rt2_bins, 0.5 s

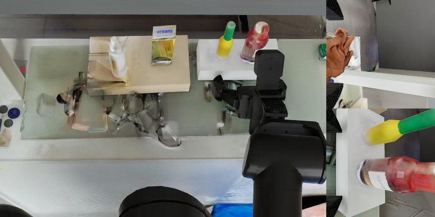R 450 -434 13, 77 1 -64, 1 -100 0, 105. L 260 222 164, 95 -15 -27, -15 -99 1, 105. Camera 5 -214 857, 40 -4 -92, -2 -100 3

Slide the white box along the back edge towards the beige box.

0 138 128 128 128 128 128 0 128 128 128 128 128 128 0
